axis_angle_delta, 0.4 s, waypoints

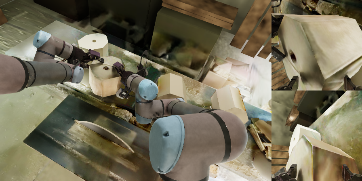R 673 163 143, 62 59 -51, -17 -53 -83, 88. L 695 281 148, 39 -66 -64, -7 67 -74, 88. Camera 18 -4 868, 62 5 -78, 22 -97 11

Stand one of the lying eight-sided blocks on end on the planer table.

right position: 0.9 -0.2 -2.2; rotation: -0.02 -0.98 0.18 7.9
left position: 0.6 -1.5 -2.4; rotation: -0.17 -0.99 0.00 7.3
